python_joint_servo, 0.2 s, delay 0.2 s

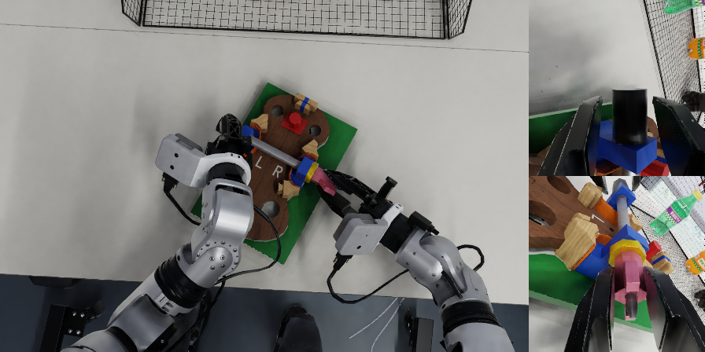R joints -47 -54 68 33 22 -53 13, 325 -81 76, 46 87 -19, 71 -23 66, 20. L joints -36 -4 -22 1 -61 -24 77, 367 71 78, 76 23 -60, 64 -22 73, 35. Camera 144 -33 823, 22 5 -97, 21 -98 0
right.servo_j([-0.827, -0.938, 1.184, 0.575, 0.391, -0.921, 0.232])
right.gripper.move(0.020)
left.servo_j([-0.622, -0.064, -0.389, 0.011, -1.070, -0.420, 1.344])
left.gripper.move(0.035)

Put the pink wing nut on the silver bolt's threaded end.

right.servo_j([-0.803, -0.932, 1.128, 0.575, 0.155, -0.932, 0.055])
right.gripper.move(0.008)
left.servo_j([-0.622, -0.064, -0.389, 0.011, -1.070, -0.421, 1.343])
left.gripper.move(0.010)
